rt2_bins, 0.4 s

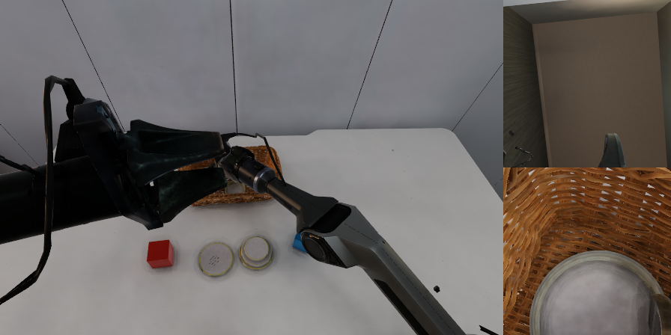R 535 87 40, 56 25 -79, 41 -91 -1, 2. L 178 48 490, 22 -98 2, -7 1 100, 47. Camera 5 16 688, 64 -3 -77, -5 -100 0

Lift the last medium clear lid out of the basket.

0 123 125 166 139 126 126 255 135 128 124 137 107 132 3
